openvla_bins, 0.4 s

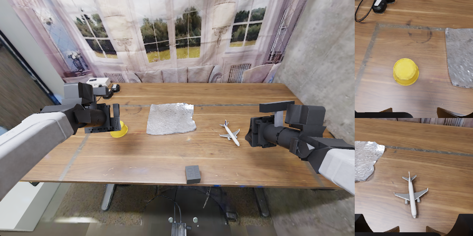R 290 77 526, -12 -15 98, 99 -12 10, 43. L -274 45 557, -6 1 100, 99 -8 6, 74. Camera 572, -1 -69 -72

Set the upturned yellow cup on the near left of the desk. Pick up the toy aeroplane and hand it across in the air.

129 131 155 130 120 121 150 117 126 160 120 126 123 255
